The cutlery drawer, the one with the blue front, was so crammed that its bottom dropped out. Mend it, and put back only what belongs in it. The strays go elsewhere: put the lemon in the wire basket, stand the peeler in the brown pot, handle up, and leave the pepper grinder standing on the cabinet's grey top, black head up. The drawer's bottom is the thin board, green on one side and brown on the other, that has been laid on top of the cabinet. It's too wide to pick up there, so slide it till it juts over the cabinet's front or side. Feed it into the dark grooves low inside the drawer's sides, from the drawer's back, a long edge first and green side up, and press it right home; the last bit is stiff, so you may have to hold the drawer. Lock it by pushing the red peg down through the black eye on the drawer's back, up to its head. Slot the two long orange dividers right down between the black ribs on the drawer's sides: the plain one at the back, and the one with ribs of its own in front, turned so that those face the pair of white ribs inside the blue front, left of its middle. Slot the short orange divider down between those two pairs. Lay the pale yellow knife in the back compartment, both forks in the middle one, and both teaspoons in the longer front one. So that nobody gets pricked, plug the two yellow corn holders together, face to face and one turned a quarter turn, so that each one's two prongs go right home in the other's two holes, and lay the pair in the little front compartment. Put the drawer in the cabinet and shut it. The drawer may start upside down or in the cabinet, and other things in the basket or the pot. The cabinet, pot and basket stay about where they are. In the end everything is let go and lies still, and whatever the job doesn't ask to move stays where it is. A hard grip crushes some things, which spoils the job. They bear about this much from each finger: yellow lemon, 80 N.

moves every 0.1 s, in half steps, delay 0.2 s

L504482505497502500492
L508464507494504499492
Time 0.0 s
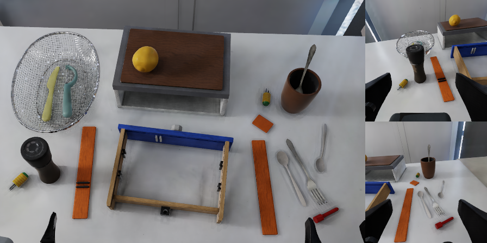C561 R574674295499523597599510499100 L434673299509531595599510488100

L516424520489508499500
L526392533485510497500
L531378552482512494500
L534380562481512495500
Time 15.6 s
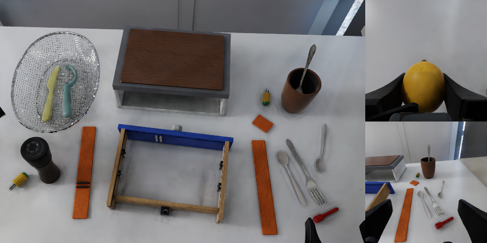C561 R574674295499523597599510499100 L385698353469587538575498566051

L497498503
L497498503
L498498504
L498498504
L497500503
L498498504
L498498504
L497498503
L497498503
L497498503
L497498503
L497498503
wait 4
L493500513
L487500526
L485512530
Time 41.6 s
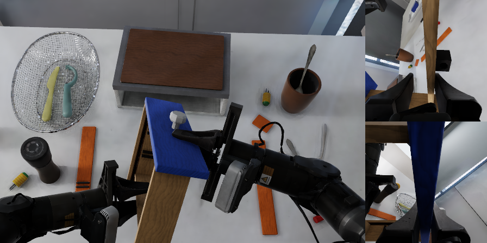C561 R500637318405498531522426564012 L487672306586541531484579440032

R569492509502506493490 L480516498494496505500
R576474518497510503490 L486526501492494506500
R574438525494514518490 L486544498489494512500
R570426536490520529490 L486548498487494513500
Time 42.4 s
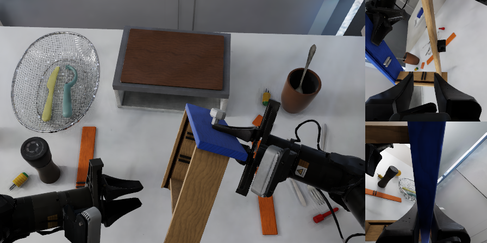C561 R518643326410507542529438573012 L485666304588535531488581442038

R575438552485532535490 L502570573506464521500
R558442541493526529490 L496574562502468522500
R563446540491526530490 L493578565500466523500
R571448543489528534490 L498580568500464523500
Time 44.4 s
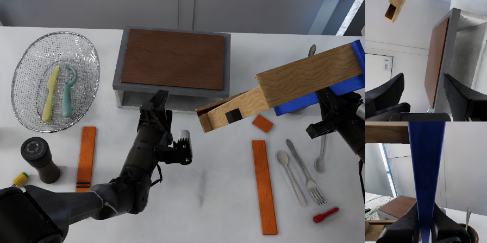C561 R566639350456495590588516544012 L496676361525512596514598484060

R530450502511510514490 L521570519494494518500
R527448502513508513490 L520568515493496516500
R527448502513508513490 L519566508491498518500
R524448501513508510490 L519564505490502516500
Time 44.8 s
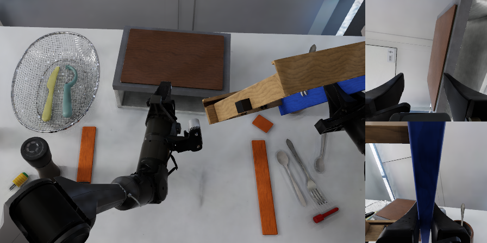C561 R569640350460495592589522540012 L497678368513508599513599490060

R521448501513506510490 L520564502490504516500
R518448501515506509490 L520564502490504516500
R517446499515506509490 L521564504488504517500
R517446499515506506490 L521564501487504516500
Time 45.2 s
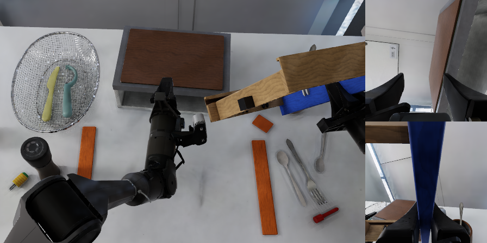C561 R571640351462495592589524538012 L498678371507505600513599494060

R517446499515506506490 L520564497487508516500
R516446497515506506490 L518562491486510514500
R514446499515504506490 L518562488486512514500
R514446499515504506490 L518560488486512514500
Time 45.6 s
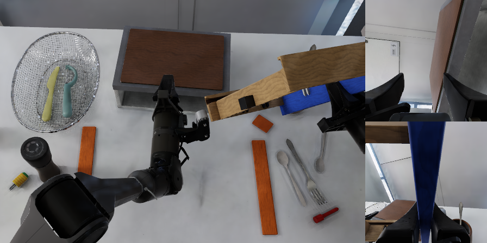C561 R571640351462496592589524538012 L498679373504504600512599496060

R514444499516504507490 L518560488486512514500
R514444499516504507490 L518560488486512514500
R514444499515504506490 L518560488486512514500
R514444499515504506490 L518560488486512514500
R514444499515504506490 L517554489487512513500
R514444499515504506490 L512542490489510509500
R514444499515504506490 L508524494494506505500
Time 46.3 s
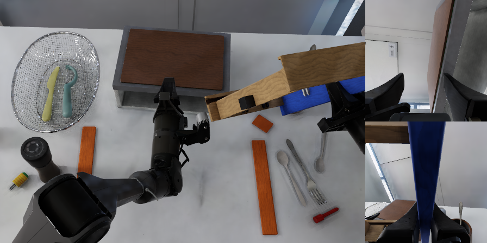C561 R571640351462496592589524538012 L499682373505506600510599493060

R514444499515504506490 L505514496495504504500
R514444499517504505490 L505512496
R514444499517504505490 L505512496
R512446498517504505490 L505512496
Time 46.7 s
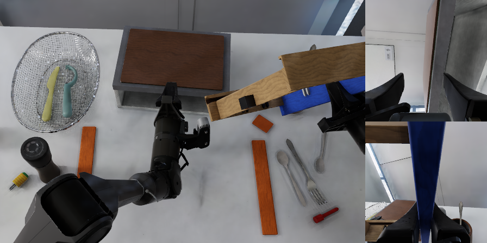C561 R571640351462496593589525537012 L499685372507509599507599491060

R509448498515504503490 L505512496
R509448498515502503490 L503512497
R506450498515502503490 L503510497
R506450498515502503490 L502508499
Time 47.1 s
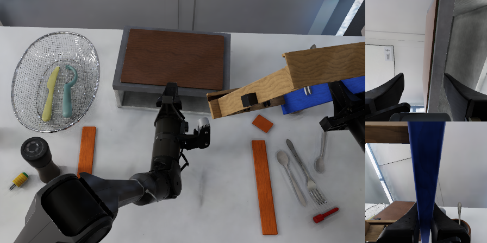C561 R572640351463495593589526537012 L500685372507509599507599490060

R506450498515502503490 L500506497
R506450498515502503490 L500506497
R506450498515502503490 L499506498
R506450498514502502490 L500504500
R505450496514502502490 L500504500
R505456496514500502490 L500504500
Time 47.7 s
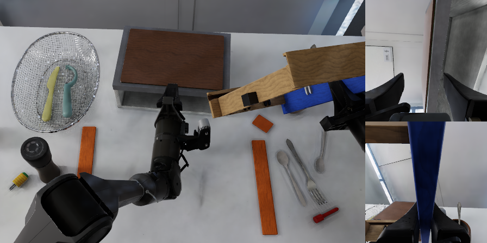C561 R572639351464495593590526536012 L500686372508510599506599489060

R505460496512500503490
R503462497511500501490 L500504500
R503462497511500501490 L500504500
R503464497511502501490 L500504500
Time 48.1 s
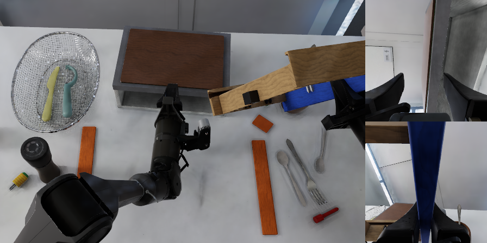C561 R572638351464493593589526537012 L500686372508510599506599489060

R503466497510502502490
R503466497510502502490
R502466496508500501490
R502466496510500500490
R502466496510500500490
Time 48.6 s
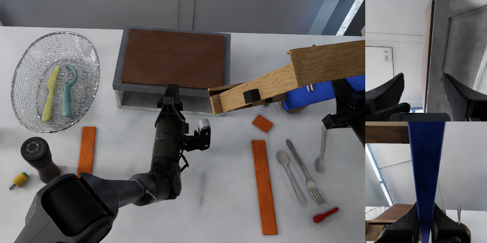C561 R573638351464493593589526536012 L500686372508511599506599489060

R500468497510500500490 L496508498
R502466496510500500490 L494514499500500503500
R502466496510500500490 L488526502498498507500
R502468496510500500490 L485532504499498508500
R502466496510500500490 L488522527501498507500
R500466497510500500490 L492508550
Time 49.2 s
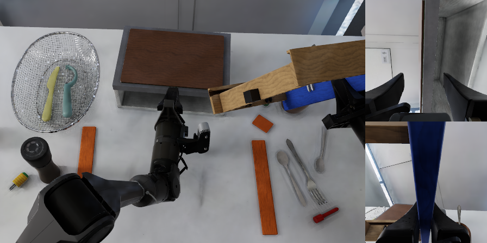C561 R573638351464492593589526536012 L500690371509513599503599487060

R500466497510500500490 L496492572
R502468496510500500490 L501484581
R502468496510500500490 L504486579
R502466496510500500490 L504490576
